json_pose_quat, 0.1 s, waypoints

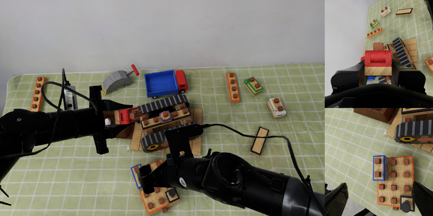R 187 38 172, 30 52 -80, 40 -83 -38, 81. L 294 107 245, 47 -72 -52, -78 -6 -62, 31. Camera 13 -3 711, 54 5 -84, 1 -100 -5
{"right": {"position": [0.187, 0.038, 0.172], "rotation": [0.240, -0.935, -0.164, -0.205], "gripper": 0.081}, "left": {"position": [0.294, 0.107, 0.245], "rotation": [0.044, 0.538, -0.685, 0.490], "gripper": 0.031}}

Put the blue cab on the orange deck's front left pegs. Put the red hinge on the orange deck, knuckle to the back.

{"right": {"position": [0.189, 0.029, 0.200], "rotation": [0.321, -0.902, -0.139, -0.254]}, "left": {"position": [0.264, 0.066, 0.244], "rotation": [0.065, 0.506, -0.709, 0.488], "gripper": 0.017}}
